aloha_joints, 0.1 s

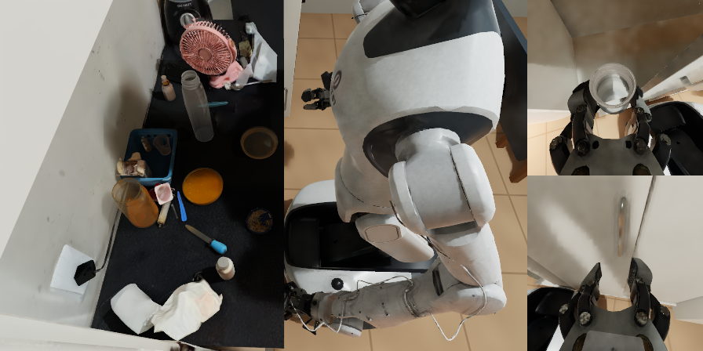R joints -132 -69 104 -65 -84 -23 -62, 126 -418 246, 98 14 -17, 14 -99 0, 49. L joints 117 -76 -91 -75 88 -16 24, 246 308 183, 86 -23 -46, -26 -97 0, 57. Camera 259 476 1216, 2 -49 -87, -100 -3 0
[2.045, -1.319, -1.594, -1.315, 1.531, -0.282, 0.424, 0.47, -2.298, -1.204, 1.819, -1.141, -1.468, -0.398, -1.085, 0.40]

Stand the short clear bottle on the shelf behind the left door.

[1.853, -1.352, -1.565, -1.175, 1.482, -0.219, 0.374, 0.32, -2.298, -1.204, 1.819, -1.141, -1.468, -0.398, -1.085, 0.42]
